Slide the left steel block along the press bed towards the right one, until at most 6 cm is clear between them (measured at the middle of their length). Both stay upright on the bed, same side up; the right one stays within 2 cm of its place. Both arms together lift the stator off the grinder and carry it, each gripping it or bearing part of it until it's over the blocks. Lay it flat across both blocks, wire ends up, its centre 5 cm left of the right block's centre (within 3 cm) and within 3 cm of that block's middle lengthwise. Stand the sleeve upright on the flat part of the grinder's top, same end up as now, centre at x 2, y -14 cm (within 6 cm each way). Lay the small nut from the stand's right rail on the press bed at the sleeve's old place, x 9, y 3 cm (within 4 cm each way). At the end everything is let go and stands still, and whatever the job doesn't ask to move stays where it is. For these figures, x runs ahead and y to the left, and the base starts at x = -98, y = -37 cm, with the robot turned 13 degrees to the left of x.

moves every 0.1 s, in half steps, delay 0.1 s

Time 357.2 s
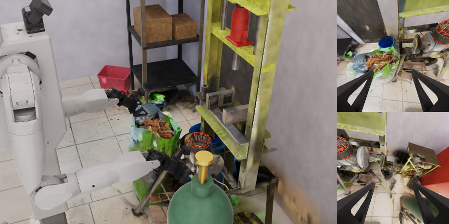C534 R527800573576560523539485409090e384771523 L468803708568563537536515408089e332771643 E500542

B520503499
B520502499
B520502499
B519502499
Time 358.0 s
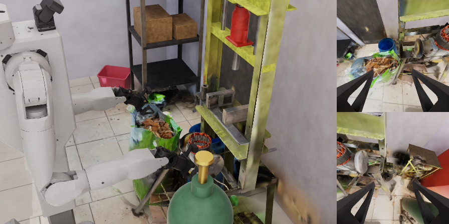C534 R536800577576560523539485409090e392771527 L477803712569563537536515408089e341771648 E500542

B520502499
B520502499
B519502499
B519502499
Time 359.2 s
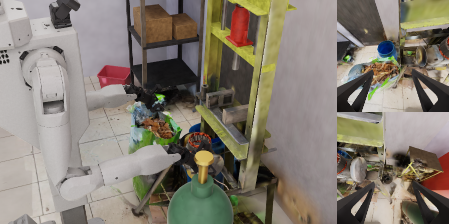C534 R549800583577560522538485409090e405771534 L491803718569563537536515408089e354771655 E500542

B519503499
B520503499
B520502499
B520502499
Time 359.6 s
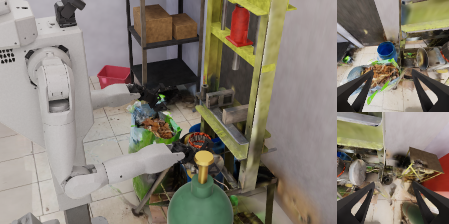C534 R553800585577560522538485409090e409771536 L496803720569563537535515408089e359771657 E500542

B520502499
B519503499
B519503499
B519503499
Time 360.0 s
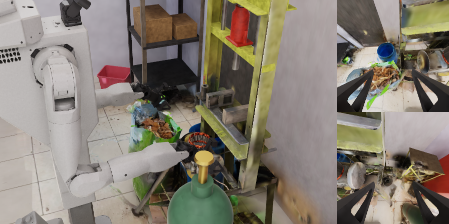C534 R557800587577560522538485409090e414771538 L500803722569563537535515408089e363771659 E500542

B520502499
B520502499
B520502499
B520502499
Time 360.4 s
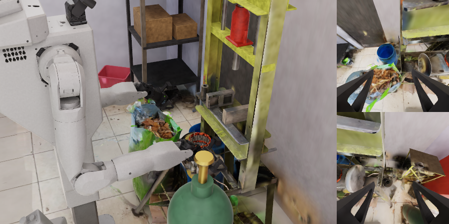C534 R562800589577560522538485409090e418771540 L505803724569563536535515408089e368771661 E500542

B519503499
B519503498
B519503498
B519502499
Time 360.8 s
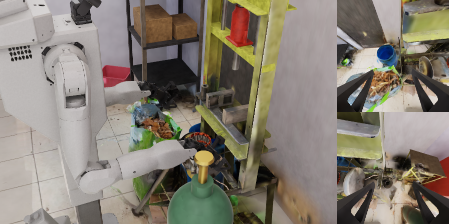C534 R566800591577560522538485409090e422771543 L509803726569563536535515408089e372771664 E500542

B520502499
B520502499
B520502499
B515502499
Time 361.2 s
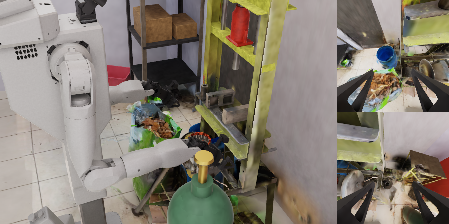C534 R570800592577560522538485409090e426771545 L514803728569563536535515407089e376771666 E500542

B509502499
B505501500
hold
hold
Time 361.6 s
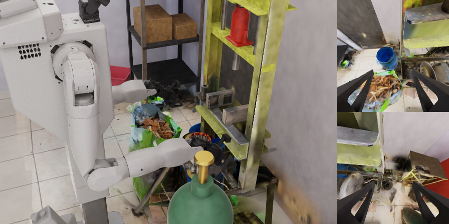C534 R573800593577560522537485409090e428771546 L517803730569563536535515407089e379771667 E500542

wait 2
L510486480500500496500
L520472461499502491500
L540450428498504484491
L552438404497504480491
L553434396496504479488
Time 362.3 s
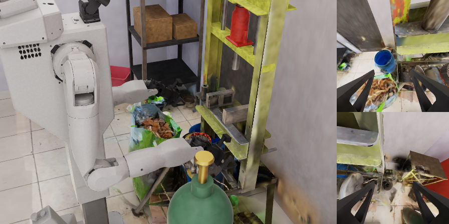C534 R573800594577560522537485409090e429771546 L522796721574557535535512407083e381771663 E500542

L552436398496504479493
L549434405497502480490
L549434405497502480493
L549438412497504481490e519498475
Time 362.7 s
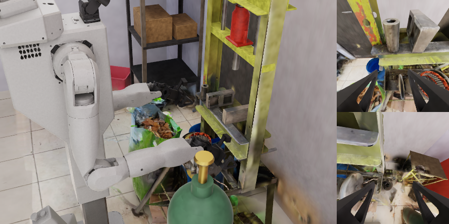C534 R573800593577560522537485409090e429771546 L532783701582547532533506406068e385772652 E500542

L542444422496504483493e515498489
L529458456499502487500
L518468483501498492500
L510486491e504500510
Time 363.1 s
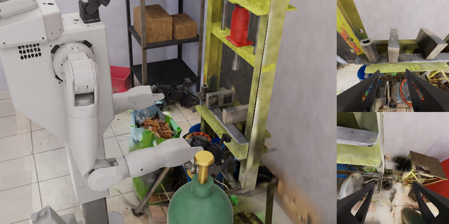C534 R573800594577560522537485409090e429771546 L539774687587539529531500405060e387771648 E500542

L506492496e501500513
L502494501
L499498508
L500498504
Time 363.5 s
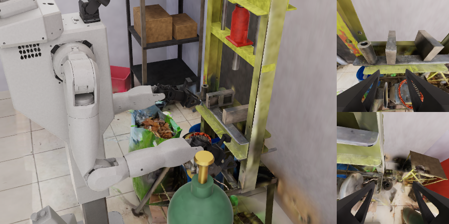C534 R573800594577560522537485409090e429771546 L540773685588538529531500405060e388771648 E500542

hold
hold
L518502509
L536506517
L553506524501502498500
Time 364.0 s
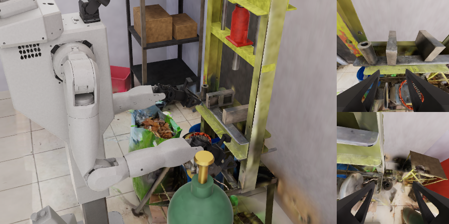C534 R573800594577560522537485409090e429771546 L542774686588538529532500405060e389771650 E500542

L560504527e553496545
L558506521e550494546
L556506523
L553506519
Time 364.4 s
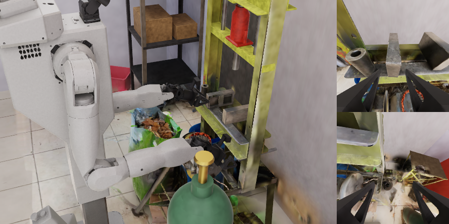C534 R573800594577560522537485409090e429771546 L553775692588538529531501405060e399770656 E500542

L553508513
L544504509
L535502505e529492525
L517502500498502499460e513496520
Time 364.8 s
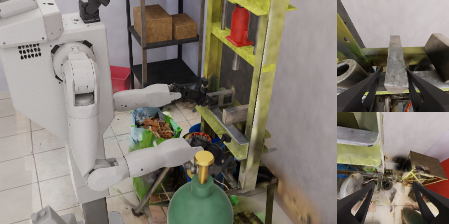C534 R573800594577560522537485409090e429771546 L561777695588538529531501405060e407769659 E500542

L506500502500502500460
L500500506500498500473
L500502500500500500486
L497502501500500500485
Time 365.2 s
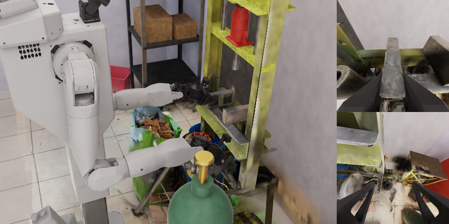C534 R573800594577560522537485409090e429771546 L564777694588537528530500405033e409768661 E500542

L498502499500500500485
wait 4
L506502490
L512502477
L518500466
L522502455
L525504448e518494503
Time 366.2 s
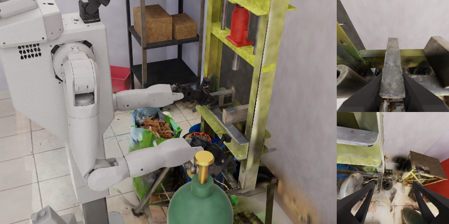C534 R573800594577560522538485409090e429771546 L564777693588536531533501406033e410768660 E500542

L529502438497508501490e519494508
L531504435496512500490
L529504434496510500490
L528502431495510502490
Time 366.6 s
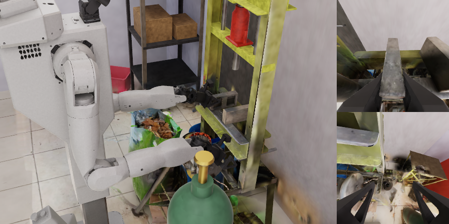C534 R573800594577560522538485409090e429771546 L568777689587536533534503406033e413767660 E500542

L527502427495510502490e520494498
L527504429495510502490e518494503
L524502434496512500490
L516502455496510500490
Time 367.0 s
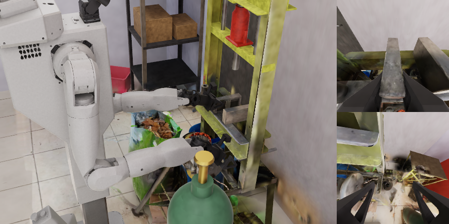C534 R573800594577560522538485409090e429771546 L572777681588536531533503406033e416766659 E500542

L510502470496506500490
L507502473496506500490
L507502473496506500490
L506504474496506500490
L506504474496506500490
L506504474496506500490
L507504473496506500490
L511504463496508500490
L514504454497510501490
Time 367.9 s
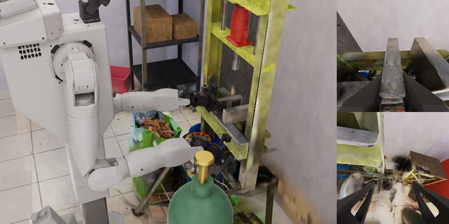C534 R573800594577560522538485409090e429771546 L573777679588536530532502405033e416766659 E500542

L511504457497510503490
L510502461495508502490
L508502464495508502490
L507502466496508500490e503498503
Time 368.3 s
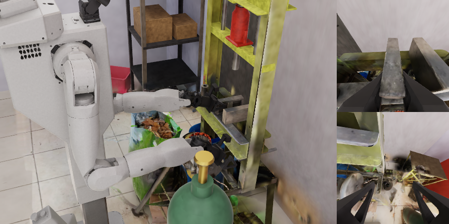C534 R573800594577560522538485409090e429771546 L573777678588536530531503405033e417766659 E500542

L505504465496508500490e502498505
L506502468496508500490
L505502472497506501490
L504502480
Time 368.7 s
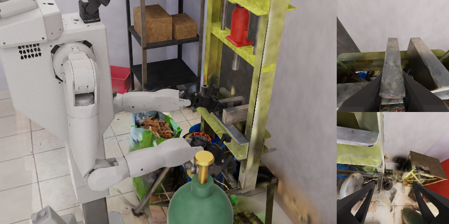C534 R573800594577560522538485409090e429771546 L574777676589536528530502405033e417766659 E500542

L502502486
L501502487
L500502489
R500498500500500500480 L499502493497502501514
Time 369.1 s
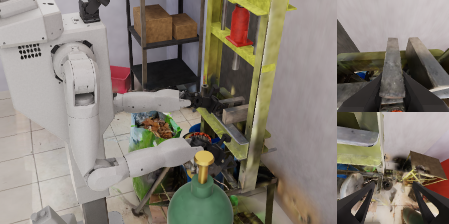C534 R573800594577560522538485409090e429771546 L574777675589537528529502404033e417766659 E500542

R500498500500500500480 L496502498497500501505
R500500500500500500472 L496500505498498499521
R500500500500500500482 L494500515500496500515
R487502516503498503492 L474498511502494501509e478506521
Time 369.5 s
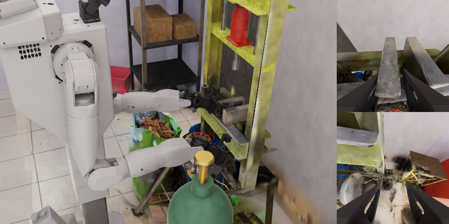C534 R573800594577560522538485409054e429771546 L574777673589537525527500404050e417766659 E500542

R474506533505496509500 L453496509504494502500e459512522
R462508551508494512500 L429500504
R451510567510494513500 L413510506501496503500
R447512567509494515500 L397526508494496510500
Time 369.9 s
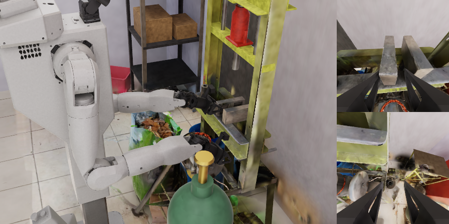C534 R568800600573563525540490409050e427771548 L566775670589537524527499404055e409768661 E500542

R448510565511494515500 L390536520490496515500
R451508562511494515500 L389546535485496520500
R453508563509494515500 L388554543485496522500
R452510565509494515500 L406562540485496522495
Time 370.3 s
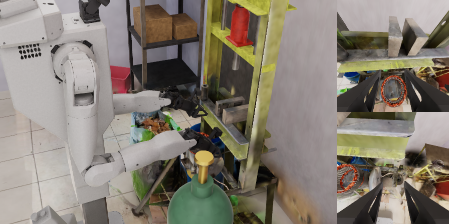C534 R559803612565569532544500410050e423772554 L546782669585550518525491404055e393771659 E500542

R450510566511494515500 L423568531485496522495
R453510563509494515500e488500514 L450578527484494519500
R458510561508494512500e494500510 L470580527485494516500e487500512
R467514554505496509500 L485586526485492516500e500500515
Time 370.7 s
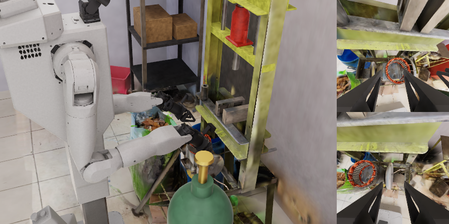C534 R549805627556572540548511413050e420772559 L533797671577563509527481406050e384772658 E500542

R477516545505498509500 L489582532488492514500
R485522548504498506500 L495556533494494510500
R491522548e513500510 L500532532498494506500
R498520549e519500506 L503510525502494501500
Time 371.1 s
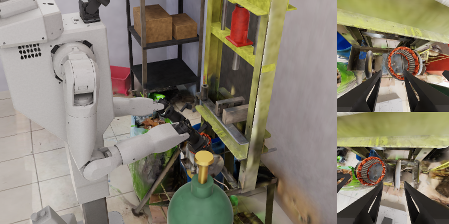C534 R544809635552574543549515414050e420772562 L531812672571571503530474408050e384772659 E500542

R502520544 L502500522504494500500
R506518528 L501498524504494500500e500498526
R505514526 L498498525506496502500e498498532
R501506518e515500495 L498498532508496501500
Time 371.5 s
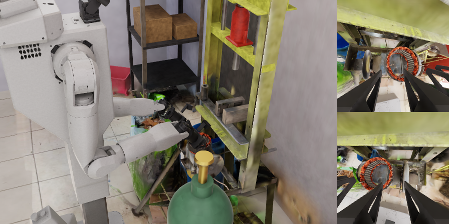C534 R544813643552574543549515414050e422771564 L531813670571570501530471409050e385772660 E500542

R501500509e513500488 L499496539508494501500
L500498517
R508500490 L500498506
R504500495
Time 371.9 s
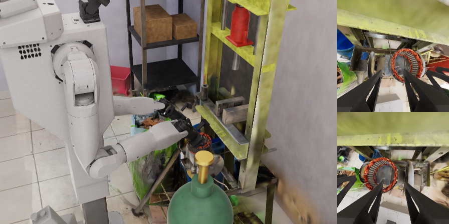C534 R543813646551574544550516415050e423771564 L531812675571571505532474409050e385772662 E500542

hold
hold
hold
hold
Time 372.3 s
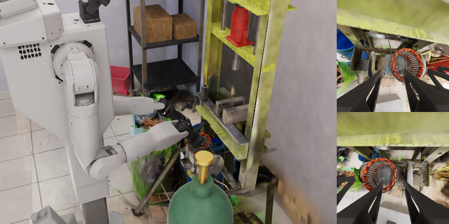C534 R543813645552574544549516415050e424771564 L531812675570571505533475409050e385772663 E500542

hold
R510508506 L509510499
R519518512501500498500 L520520499502500496500
R524524514 L528526501
R524526516501500498500e537498493 L528528501
R520526519e538498492 L529524503
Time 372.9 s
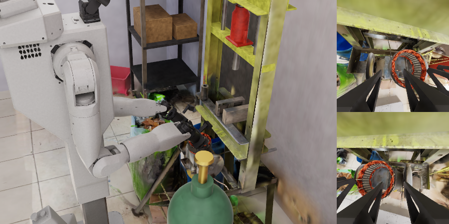C534 R547816647553573543549515414050e427771565 L534817675571570506533475409050e388771664 E500542

R523526513 L530522501
R525526508 L530522499e530496512
R520526515 L530522501e528496511
R516522515 L525518502
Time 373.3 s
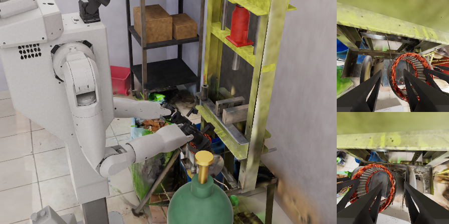C534 R552822650554573543549515414050e433771565 L540822675571570506532475409050e393771665 E500542

R511518515e528496496 L519514506
R506508513502500501460e520498493 L512508503501500498460
R502502505502498501460 L504502500501500498460
R505500493500500500465 L501500498500500500465
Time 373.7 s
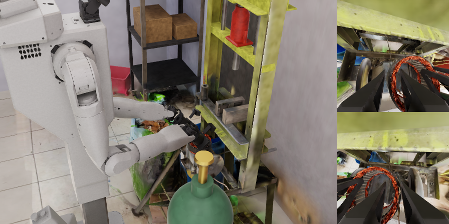C534 R553824653553572544550515415027e437770566 L543824676571570506532475409029e397770666 E500542

R496502500501498503482 L500500500498498499478
R496502500501500503482 L501500498498498499479
R495504502501500503482 L501500498498498499479
R496504500
R497502501
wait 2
R490490498 L493490495
R483480495 L484480491
